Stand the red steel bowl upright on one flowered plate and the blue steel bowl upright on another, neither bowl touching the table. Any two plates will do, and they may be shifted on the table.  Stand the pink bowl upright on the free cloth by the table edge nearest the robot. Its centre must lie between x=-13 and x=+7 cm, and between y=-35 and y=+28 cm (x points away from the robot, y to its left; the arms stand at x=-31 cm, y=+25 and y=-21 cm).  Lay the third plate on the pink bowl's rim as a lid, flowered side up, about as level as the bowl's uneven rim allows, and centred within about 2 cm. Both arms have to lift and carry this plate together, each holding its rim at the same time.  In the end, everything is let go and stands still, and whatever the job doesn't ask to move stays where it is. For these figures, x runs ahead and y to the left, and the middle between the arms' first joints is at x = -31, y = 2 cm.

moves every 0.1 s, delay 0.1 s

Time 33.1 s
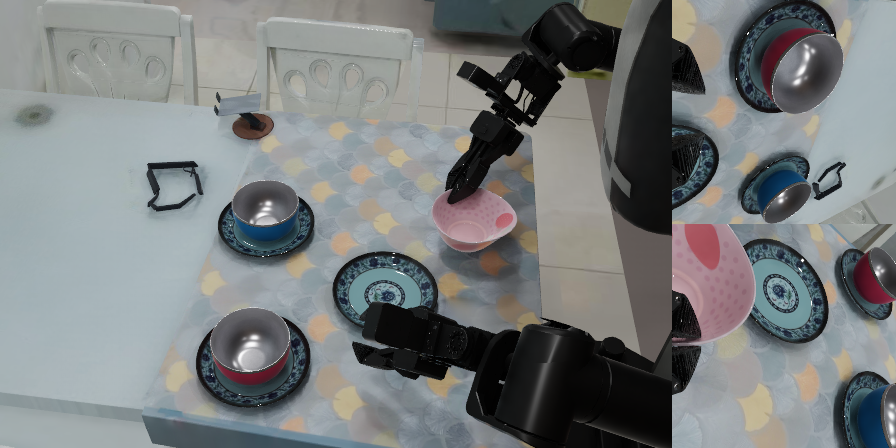C545 R548733491445570455468532589005e662680529 L504720411444559558528447580031e615685355

R506509488
R504509493
R502509497
R502509498
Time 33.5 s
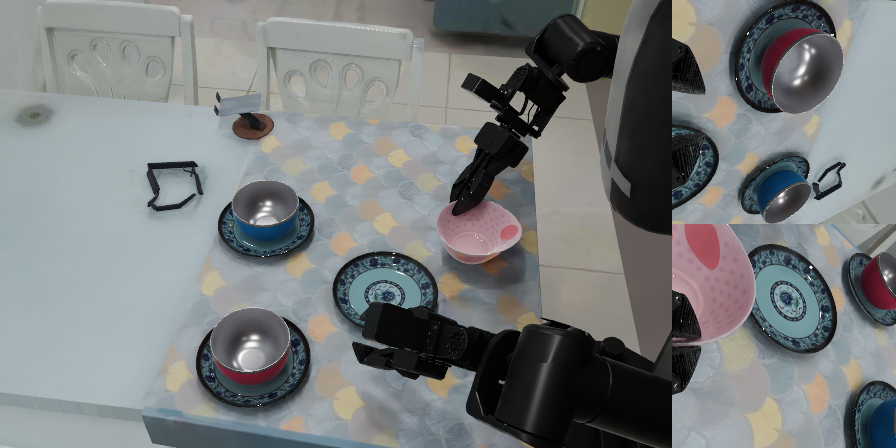C545 R550737487445570455468532589005e664679527 L504720411444559558528447580031e615685355

R502508498
R502507498
R502507498
R502507498
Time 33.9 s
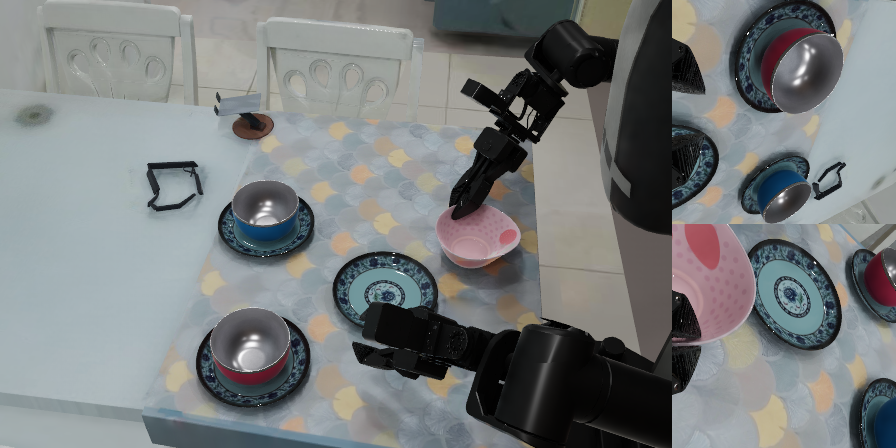C545 R550739487444570455468532589005e665679527 L504720411444559558528447580031e615685355

R502506498
R502503498
R502501498
R501501498
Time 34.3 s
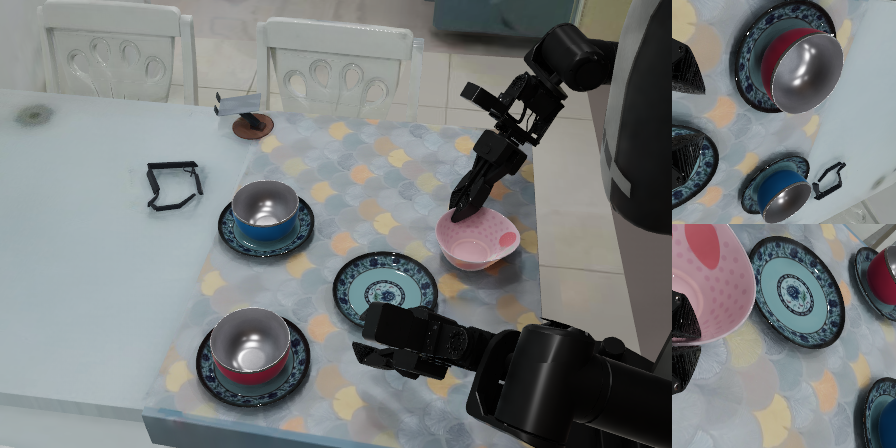C545 R550740487445570455468532589005e665679527 L504720411444559558528447580031e615685355

R501501498
R501501498
R501501498
R501501498
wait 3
R500500499500500500521 L501503502501499499490
R500499499500500500521 L502505503502499499490
